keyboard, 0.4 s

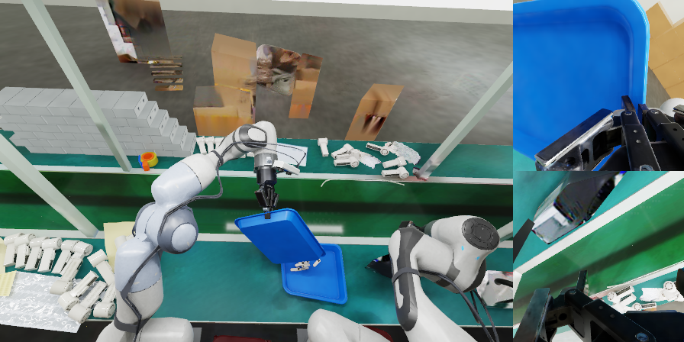R 593 750 365, 27 88 39, -81 -1 58, 88. L 66 717 423, 4 44 -90, -56 -73 -39, 7. Camera 1149, 3 75 66, 100 -3 0

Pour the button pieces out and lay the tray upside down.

L> a51 f2 w3 i5 e9 j3 x7
